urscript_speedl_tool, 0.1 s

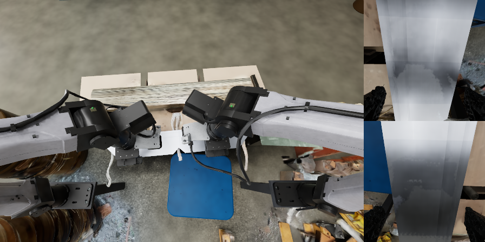R 96 493 122, -2 100 4, -9 -4 99, 88. L -157 502 100, 2 100 5, 11 5 -99, 89. Camera 1065, 0 94 35, 100 0 0

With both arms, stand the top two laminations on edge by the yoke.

speedl(in_tool([0.000, 0.000, 0.000, 0.00, 0.00, 0.00]), a=5) # right
rq_move(16) # right
speedl(in_tool([-0.005, 0.001, -0.003, 0.04, -0.01, 0.01]), a=5) # left
rq_move(16) # left
